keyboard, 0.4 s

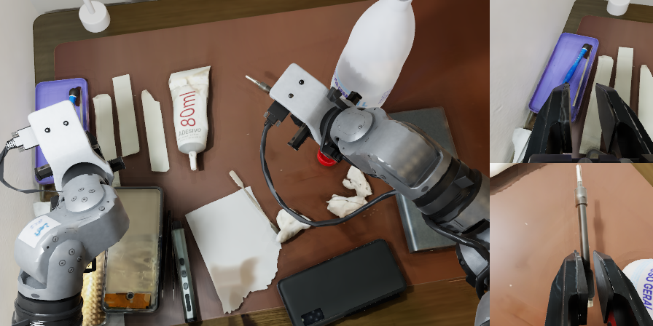R 75 653 296, -35 76 55, 61 -26 75, 11. L -218 618 237, -38 59 71, 90 6 43, 22. Camera 712, 0 95 32, 100 0 0

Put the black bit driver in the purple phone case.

R> a42 r16 s6 k1 q13 j2 x11 L> d51 r8 s14 i4 e11 j10
